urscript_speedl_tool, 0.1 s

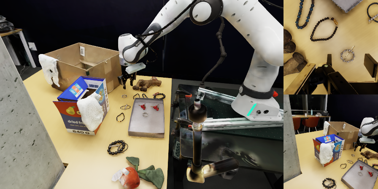R -96 584 942, 1 100 -2, -73 -1 -68, 59. Camera 683, 0 57 82, 100 0 0

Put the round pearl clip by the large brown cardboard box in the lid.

speedl(in_tool([-0.022, 0.023, -0.001, 0.00, 0.01, -0.10]), a=5)
rq_move(85)
